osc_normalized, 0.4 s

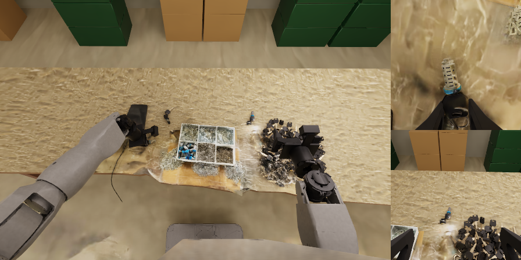R 451 -261 292, 94 -2 -35, -2 -100 2, 89. L 529 304 23, 2 -23 -97, -99 -14 1, 26. Base. Head 0 63. Camera 158 58 884, 45 0 -89, 0 -100 0

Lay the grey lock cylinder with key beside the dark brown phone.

[0.000, 0.000, 0.000, 0.000, 0.000, 0.000, -0.97, 0.002, -0.004, -0.036, -0.007, -0.003, 0.001, 1.00, 0.000, 0.000, 0.000, 0.000, 0.000]
